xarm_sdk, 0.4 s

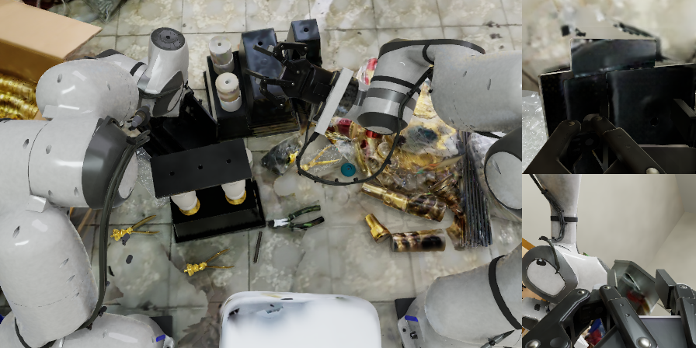R 508 29 372, 26 89 37, 69 -44 58, 45. L 567 263 42, -1 19 -98, 60 -78 -16, 66. Camera -31 41 1134, 36 -1 -93, -7 -100 -2
right.set_servo_cartesian([508.1, 28.8, 372.4, 57.5, -46.4, -171.2])
right.set_gripper_position(429)
left.set_servo_cartesian([566.8, 263.2, 42.5, -170.9, -5.8, 36.5])
left.set_gripper_position(628)

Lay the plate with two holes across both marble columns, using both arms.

right.set_servo_cartesian([508.0, 28.8, 372.2, 57.4, -46.4, -171.2])
right.set_gripper_position(435)
left.set_servo_cartesian([575.2, 253.2, 36.4, -174.5, -4.8, 33.8])
left.set_gripper_position(631)
